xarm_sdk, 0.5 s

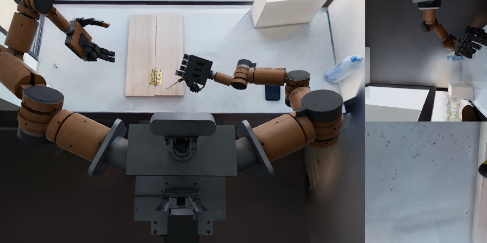R 386 -18 80, 25 13 -96, -76 -59 -28, 0, tips -102 -85 137, -95 -109 138, -45 -73 88, -37 -90 43, -19 -109 35. L 503 360 258, 18 -98 10, -66 -19 -72, 151, tips -95 46 167, -180 205 118, -157 230 114, -37 91 42, -19 109 35. Camera -162 4 1267, 23 -1 -97, 0 -100 1
right.set_servo_cartesian([386.3, -18.3, 79.9, -163.8, -3.1, -52.8])
right.set_gripper_position(0)
right.move_thumb(-102.1, -84.7, 137.5)
right.move_index(-95.0, -109.2, 137.7)
right.move_middle(-44.9, -73.3, 87.8)
right.move_ring(-37.1, -90.3, 42.7)
right.move_little(-18.9, -109.0, 35.3)
left.set_servo_cartesian([503.0, 360.2, 257.9, -82.4, -43.2, -175.1])
left.set_gripper_position(850)
left.move_thumb(-94.7, 46.3, 166.8)
left.move_index(-180.2, 205.3, 118.3)
left.move_middle(-157.2, 229.9, 114.1)
left.move_ring(-37.3, 90.7, 41.8)
left.move_little(-18.6, 109.1, 35.1)

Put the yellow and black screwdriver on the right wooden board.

right.set_servo_cartesian([388.7, 31.9, 55.3, -167.2, -7.7, -47.8])
right.move_thumb(-102.0, -84.5, 137.7)
right.move_index(-94.8, -109.0, 137.9)
right.move_middle(-44.7, -73.0, 87.7)
right.move_ring(-37.5, -90.6, 42.0)
right.move_little(-18.9, -109.1, 35.2)
left.set_servo_cartesian([502.9, 360.0, 257.8, -82.5, -43.2, -175.0])
left.move_thumb(-95.1, 46.2, 166.8)
left.move_index(-179.8, 205.0, 118.7)
left.move_middle(-157.1, 229.8, 114.2)
left.move_ring(-37.3, 90.8, 41.8)
left.move_little(-18.7, 109.2, 35.0)
